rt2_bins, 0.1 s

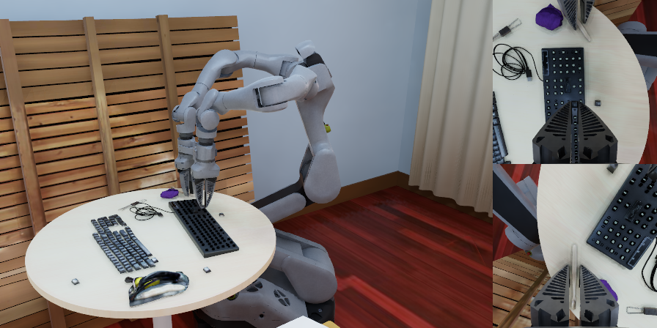R 324 88 15, 0 0 -100, 57 82 0, 24. L 247 303 60, 7 0 -100, -93 -37 -6, 13. Base. Camera 102 1923 809, -1 -94 -34, -100 1 0

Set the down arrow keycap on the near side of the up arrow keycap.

0 128 128 128 128 128 128 202 111 125 124 128 133 127 237 128 128 128
